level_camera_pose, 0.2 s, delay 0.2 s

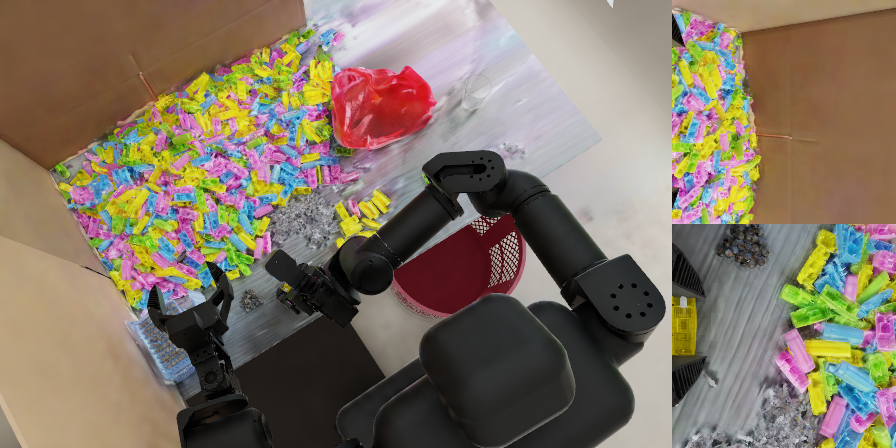R -105 1298 215, -39 87 28, 58 0 81, 44. L -285 1074 202, -40 30 87, 91 -2 42, 94. Camera 1326, -1 97 26, 100 1 0
R474824304461587528558500581044 L429769300460530587591498542094

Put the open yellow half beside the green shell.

R485818314454587520541500591033
